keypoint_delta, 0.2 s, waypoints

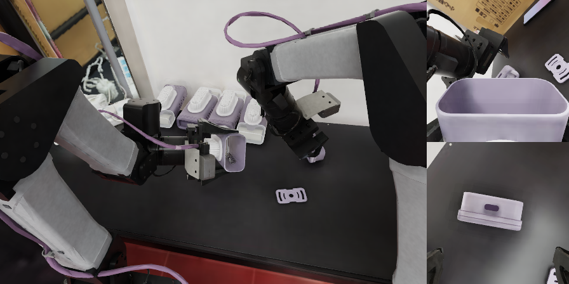R 164 480 414, 46 87 16, 38 -3 -93, 88. L 1 433 352, 98 19 10, -9 78 -62, 72. Camera 562, -6 75 65, 100 8 0

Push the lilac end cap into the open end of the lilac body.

R503509507532487503514487488 L500500500504468525496532474
